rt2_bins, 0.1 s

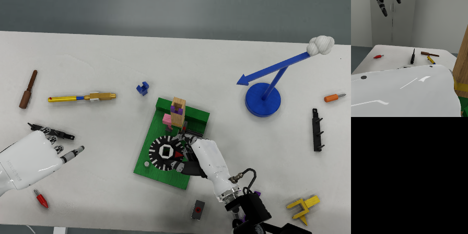R 367 36 118, 10 99 -10, 99 -9 11, 31, tips -42 128 184, -42 178 195, -48 131 147, -67 136 137, -87 143 129. L 317 244 226, 23 -27 -93, 49 -80 35, 90, tips 16 84 193, 13 196 195, 28 130 154, 49 134 148, 71 139 144. Camera 195 9 956, 30 2 -96, 6 -100 0

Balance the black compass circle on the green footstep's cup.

0 128 128 128 128 128 128 255 128 128 128 128 128 128 128 128 128 128 128 128 128 128 128 128 128 128 128 128 128 14 128 128 128 128 128 128 128 128 128 128 128 128 128 128 128
